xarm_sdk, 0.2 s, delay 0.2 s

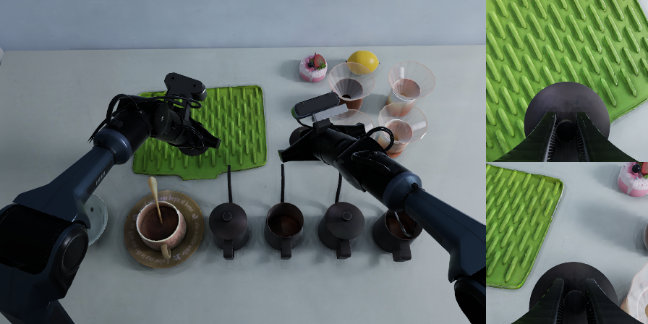R 424 -73 133, 64 26 -73, 38 -92 0, 16. L 432 165 109, 38 -15 -91, -36 -93 1, 16. Camera -1 6 862, 44 6 -90, 5 -100 -4
right.set_servo_cartesian([423.9, -72.8, 133.3, 179.9, -43.4, 22.4])
right.set_gripper_position(133)
left.set_servo_cartesian([431.9, 165.5, 109.4, 179.7, -24.0, -20.8])
left.set_gripper_position(135)

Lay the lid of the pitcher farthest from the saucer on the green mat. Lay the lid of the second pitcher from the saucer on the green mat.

right.set_servo_cartesian([467.5, -17.4, 116.3, 180.0, -44.9, 26.8])
right.set_gripper_position(0)
left.set_servo_cartesian([477.8, 213.4, 88.8, 179.7, -24.4, -13.0])
left.set_gripper_position(0)
